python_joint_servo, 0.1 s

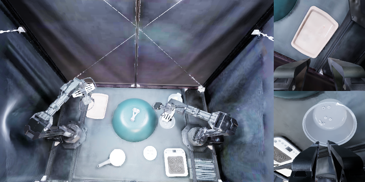R joints -33 -10 32 8 77 -6, 104 -246 119, -21 -9 -97, 85 -50 -14, 14. L joints 63 -17 22 0 84 123, 244 350 207, 2 0 -100, -48 88 -1, 35. Camera -213 4 1236, 44 -1 -90, 2 -100 2
right.servo_j([-0.584, -0.169, 0.563, 0.139, 1.350, -0.097])
right.gripper.move(0.014)
left.servo_j([1.095, -0.305, 0.385, 0.008, 1.460, 2.151])
left.gripper.move(0.035)

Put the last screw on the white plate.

right.servo_j([-0.566, -0.143, 0.594, 0.137, 1.282, 0.021])
right.gripper.move(0.017)
left.gripper.move(0.036)
